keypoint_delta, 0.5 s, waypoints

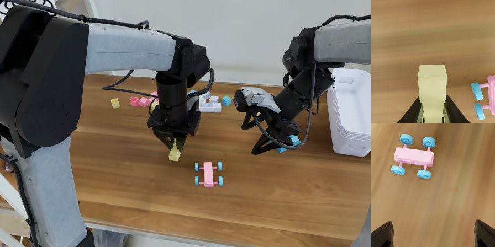R 117 474 399, -60 79 -11, -16 2 99, 71. L -52 501 405, -3 100 -5, 96 1 -28, 18. Camera 554, -4 73 69, 100 6 0

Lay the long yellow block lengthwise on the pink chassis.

R516483527606544506570541506 L553494454500500516511501498
